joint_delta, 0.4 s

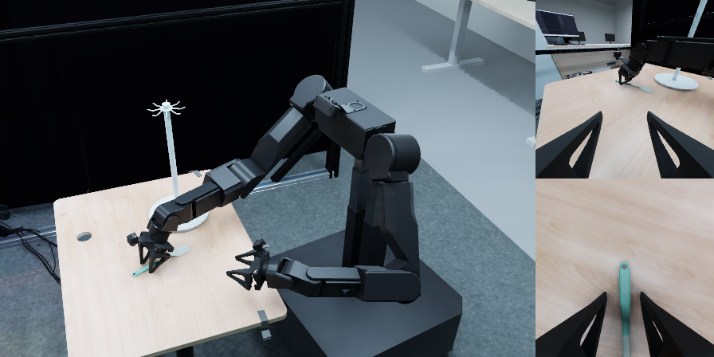R joints -52 -2 25 -43 -18 -7 63, 785 -79 16, 49 10 -87, 20 -98 0, 49. L joints 15 -31 -19 95 40 -28 -18, 588 132 98, 67 -74 -12, -74 -67 1, 64. Torso joints 180. Base. Camera 1076 1227 1219, -39 -72 -56, -88 48 0

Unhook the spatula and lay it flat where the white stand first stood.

R546526505322502463518501 L500500500500500500500501 B500500500
